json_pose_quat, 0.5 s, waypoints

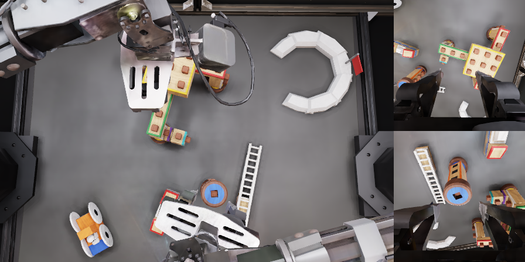R -47 -27 180, 23 -9 -97, 37 93 0, 55. L 155 72 251, -4 0 -100, 100 2 -4, 55. Camera 3 0 712, 14 0 -99, 0 -100 0
{"right": {"position": [-0.047, -0.027, 0.180], "rotation": [0.125, 0.185, 0.975, -0.023], "gripper": 0.055}, "left": {"position": [0.155, 0.072, 0.251], "rotation": [0.015, -0.701, -0.712, 0.013], "gripper": 0.055}}

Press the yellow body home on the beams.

{"right": {"position": [-0.051, -0.028, 0.182], "rotation": [0.124, 0.177, 0.976, -0.023], "gripper": 0.056}, "left": {"position": [0.231, 0.036, 0.197], "rotation": [0.033, -0.797, -0.601, -0.057], "gripper": 0.056}}
